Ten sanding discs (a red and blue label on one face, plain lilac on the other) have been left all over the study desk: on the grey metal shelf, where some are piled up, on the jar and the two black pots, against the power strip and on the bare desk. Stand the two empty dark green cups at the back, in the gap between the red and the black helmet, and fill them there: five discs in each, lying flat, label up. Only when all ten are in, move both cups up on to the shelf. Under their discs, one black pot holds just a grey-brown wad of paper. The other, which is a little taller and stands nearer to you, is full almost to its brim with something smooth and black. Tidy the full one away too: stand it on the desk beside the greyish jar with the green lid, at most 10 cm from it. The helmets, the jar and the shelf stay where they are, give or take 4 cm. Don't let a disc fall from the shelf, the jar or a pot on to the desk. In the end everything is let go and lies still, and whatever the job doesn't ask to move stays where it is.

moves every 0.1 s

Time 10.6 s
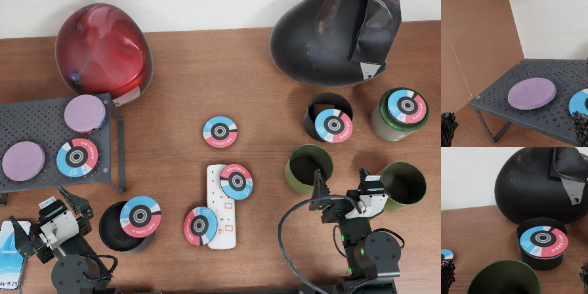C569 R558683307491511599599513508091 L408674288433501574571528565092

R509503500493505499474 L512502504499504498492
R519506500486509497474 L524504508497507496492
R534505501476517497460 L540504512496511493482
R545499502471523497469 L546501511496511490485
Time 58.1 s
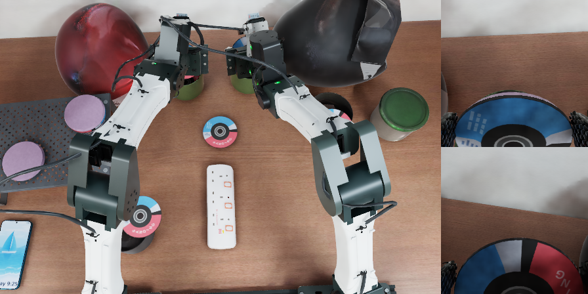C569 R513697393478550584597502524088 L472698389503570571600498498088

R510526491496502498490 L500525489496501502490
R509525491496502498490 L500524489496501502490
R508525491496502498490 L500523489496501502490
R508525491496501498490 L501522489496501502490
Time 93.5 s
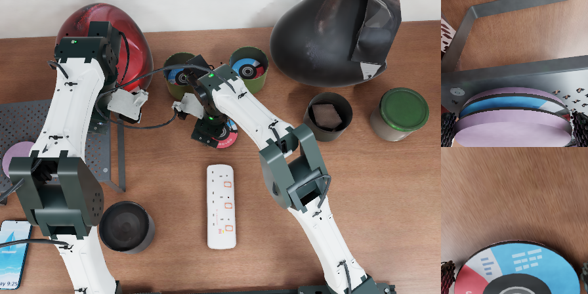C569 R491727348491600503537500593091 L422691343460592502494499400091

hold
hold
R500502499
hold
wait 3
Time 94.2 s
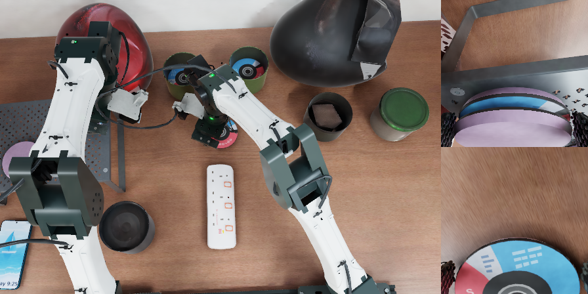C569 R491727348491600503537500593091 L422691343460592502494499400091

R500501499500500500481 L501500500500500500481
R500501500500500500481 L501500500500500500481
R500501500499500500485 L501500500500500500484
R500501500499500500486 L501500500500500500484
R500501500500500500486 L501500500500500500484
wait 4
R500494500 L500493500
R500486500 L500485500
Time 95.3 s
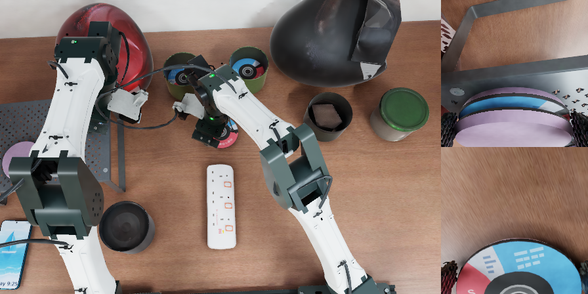C569 R491726348492600503537501593088 L422691342460592501494498400089

R501476501500502501490 L501477500
R500467505502503503490 L502472504503499499490
R508457515507514510490 L511475494503494493490
R517448521511524516490 L521478484503490488490
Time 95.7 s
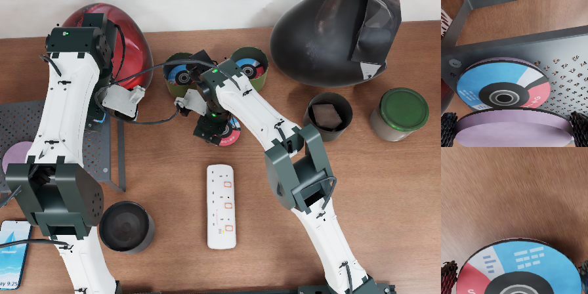C569 R493720349489599506543499590088 L423684339461592499496497400089

R529440525514536521490 L536479470504481479490
R535441525515542523490 L547475461506474473490
R536449525516545523490 L555478469509467468490
R536457526516546522490 L560484482510462465490
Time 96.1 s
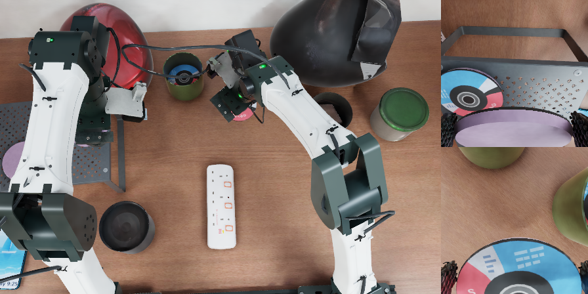C569 R505701361474589538576495565088 L434675328484599499520503402089

R537465529517546519490 L560495507511457464490
R540469534518546516490 L560501527511454464490
R536477529515539511490 L557508543514453465490
R531482523512532507490 L555514549515453465490
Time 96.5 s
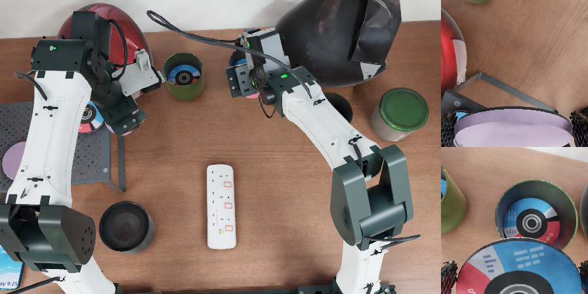C569 R514692373481574564596499529088 L449676341512597523560511421089

R521489512507521504490 L550521550516455467490
R513491506504512502490 L546524549516456469490
R508493502502507501490 L539526546516460473490
R506492501502505501490 L533528543515462477490
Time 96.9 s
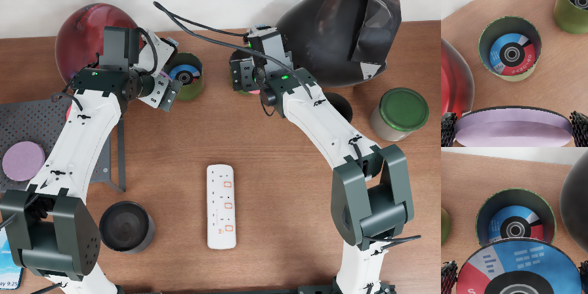C569 R517691375488572568598500518088 L464683362523579557588508453089

R504492501502504501490 L521525532510469484490
R504493501502503501490 L511526525506474489490
R503493501 L502528514500482494490
R502495500 L498528506496488497490
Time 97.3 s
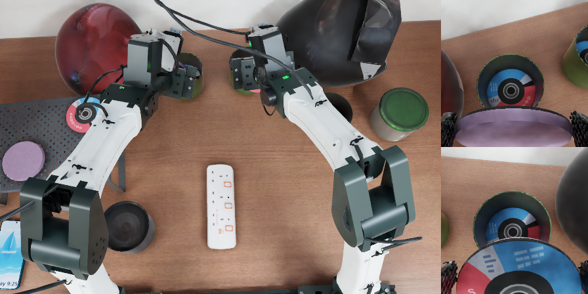C569 R518690375489571569599501515088 L469685369518569570597501474089

R501497500 L498521502495493499490
L500516504497496499490
L501515504497498500490
L502515503
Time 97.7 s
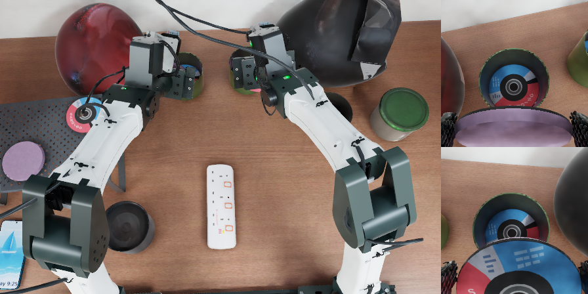C569 R519689375489571570599501514088 L468688369516570569598500478089

L502512503
L502504503
L501498503
L501496503
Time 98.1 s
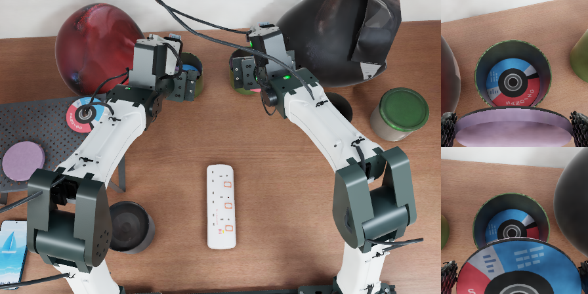C569 R519689375489571570599501514088 L468691369515572568598499479089

L501495503
L501496503
L501497502
hold
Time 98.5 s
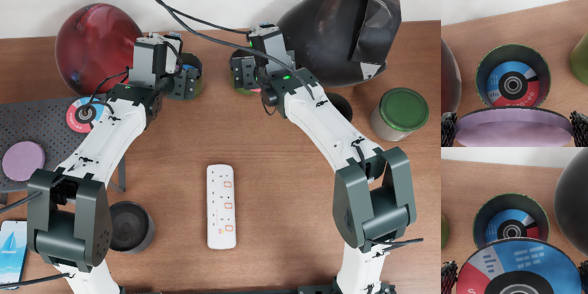C569 R519689375489571570599501514087 L468690370515571568598500479089

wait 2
R498501506 L500499504507500498490
R497501512501500500490 L501499507514500497490
R495502519 L500506503516500497490
R493503525502500500490 L499512497514500497490
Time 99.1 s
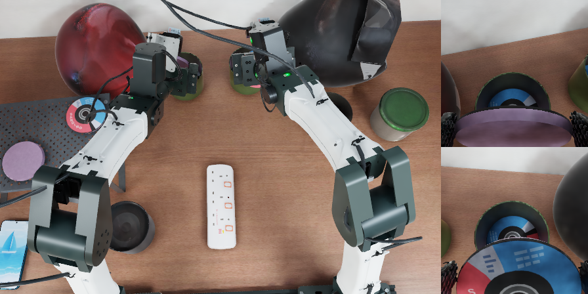C569 R518687377489569572599501514087 L470688376518555582598499479089

R493510527 L497507499516500497490
R493515526500499499490 L496506501517500497490
R493514526 L496512500516500497490
R493513526500499499490 L496520500514500498490
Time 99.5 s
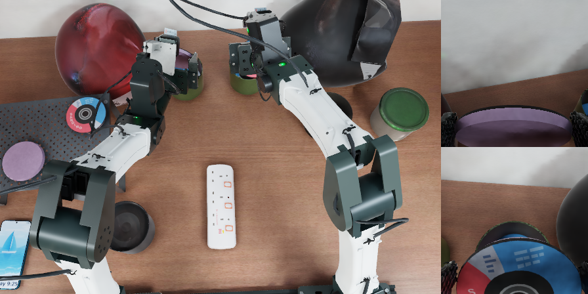C569 R516687385489567573599502514087 L470683380520527594598499479089

R492514525 L496525500513500498490
R493518523500499499490 L497523501514500498490
R494525517 L498520502514500498490
R496531512 L498520503514500498490
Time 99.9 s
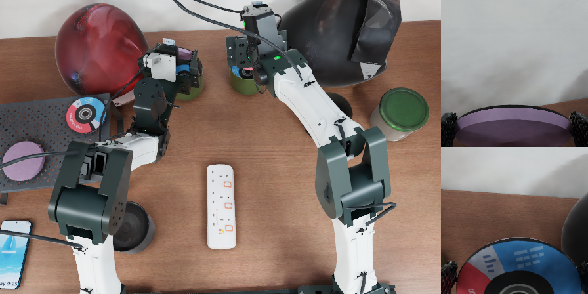C569 R515689390489566575599502513087 L471684383520502598598498480089

R497533508 L498521504514500498490
R498535503498499498490 L498521506515500498490
R498541498496498497490 L499523506511500499490
R498544494494498497490 L499523504505501501490
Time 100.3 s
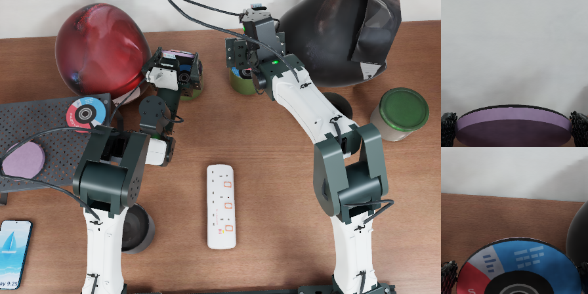C569 R514693392488563576599502514087 L471691385520485597598498480089

R496541494494498497490 L499522502502501501490
R496536496495498497490 L499513500
R496533496495498498490 L499511500
R496533496495498498490 L499511500
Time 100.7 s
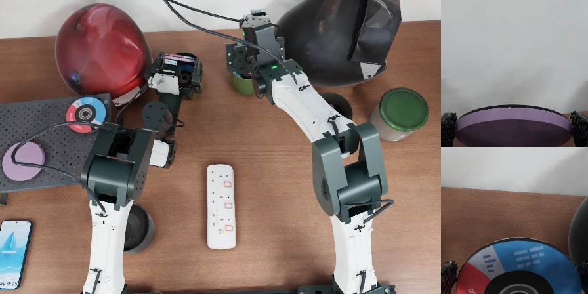C569 R515696391488564576599502514087 L471696385519483597598498480089

R496532496495498498490 L499511500
R495531496495498498490 L498512500
R495531496495498498490 L499511500
R495532496495498498490 L499512500
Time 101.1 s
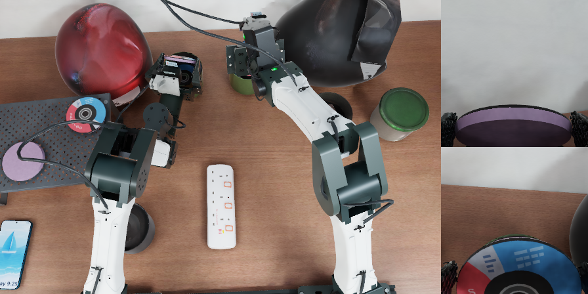C569 R515697391488564576599502514087 L471698386519482596598498480089

R496531496495498498490 L498513499
R496530496495498498490 L498512499
R495529496495498498490 L498508499
R495527497495498498490 L498505499
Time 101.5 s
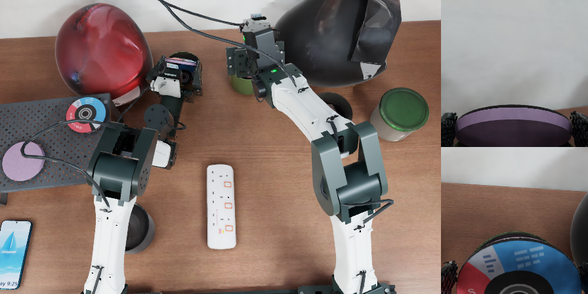C569 R515698390488564576599502514087 L471700386520483596598498480089

R495527497495498498490 L498503499
R495527497496498498490 L498503499
R496522498496499498490 L498503499
R498512498498499498490 L499503499
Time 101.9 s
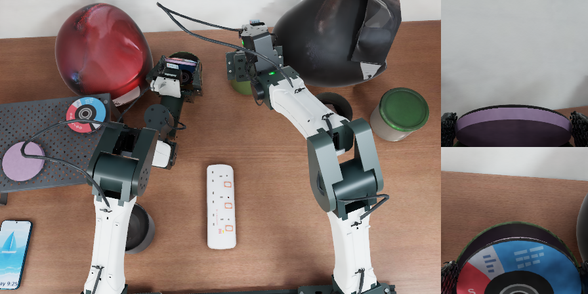C569 R515704390488566574599501514087 L471700386520483596598498480089

R498504499 L500503498
L501502498
L501502498
L501502499
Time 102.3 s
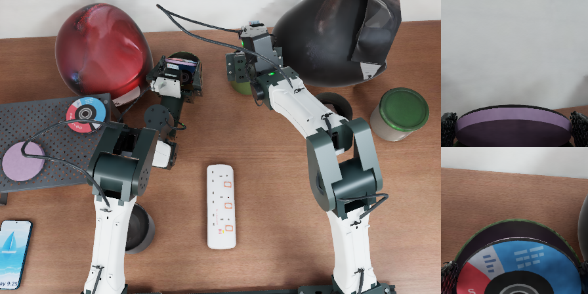C569 R515705390489567574599501515087 L471700386520482596598499480089

L501502499
L500502499
L500502499
L500502499
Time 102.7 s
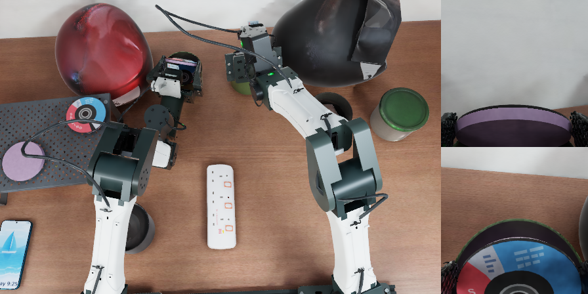C569 R514705390489567574599500515087 L471700386520482596598499479089

L500502499
L500502499
hold
hold
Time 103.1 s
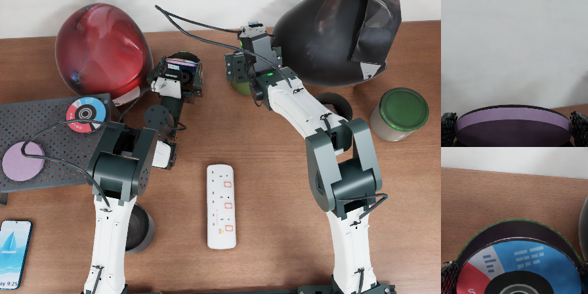C569 R514705390489567574599500515087 L471701385521483596598499479089

hold
hold
hold
R500500500500500501514 L499500500500499500514
R500500500500500501505
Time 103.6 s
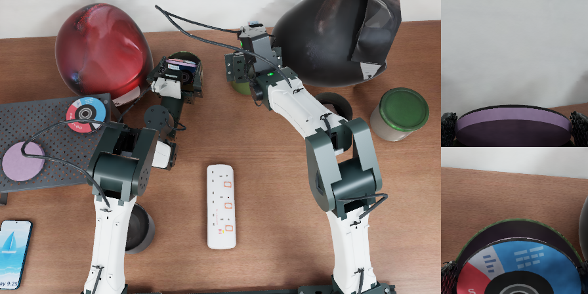C569 R514705390489567574599500515089 L471701385521483596598499479090

hold
hold
hold
hold
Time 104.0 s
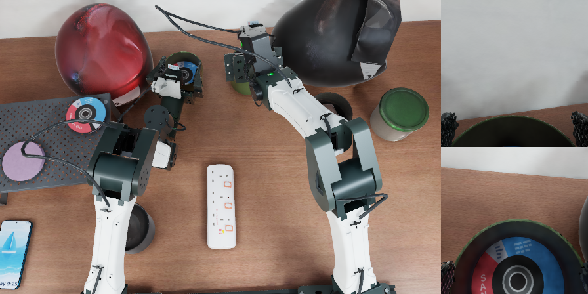C569 R514705390489567574599500515091 L471701385521483596598499478091

hold
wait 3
L500491499
L500482499
L499470496
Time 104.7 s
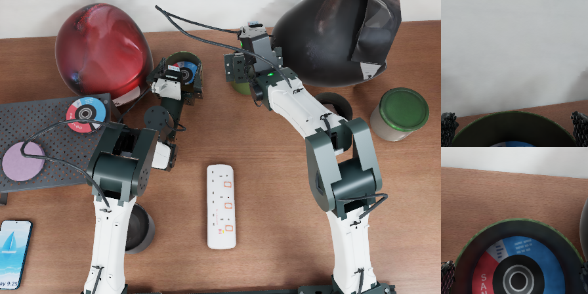C569 R514705390488567574599500515091 L471702385521485597598500479091

L499459493
L499454485500494499500
L500457479497488500500
L496461464489473500500
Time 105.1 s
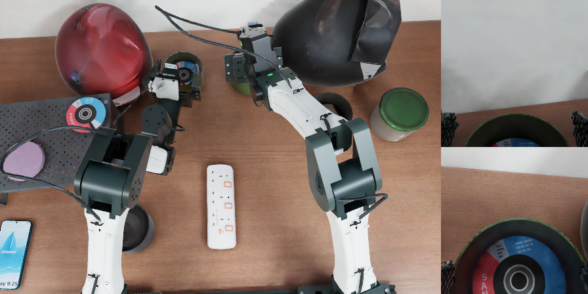C569 R514705390488567574599501515091 L470696379514495599599500486091

L495464452483462499500
L487461448483455497500
L475457449487450494500
L465462455491452490500
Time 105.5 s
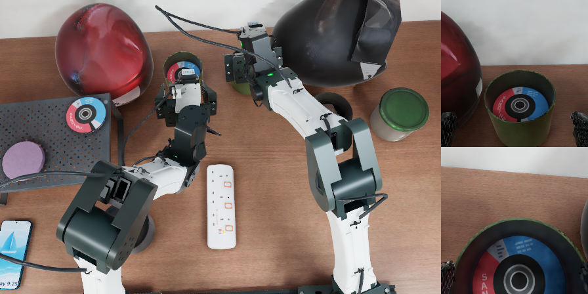C569 R514705390488567574599501515091 L472694362478527594597511520091

L464462461497455488500
R501490500 L468457470504460485500
R501480499 L473454474508464483500
R501470496 L474455477510466480500
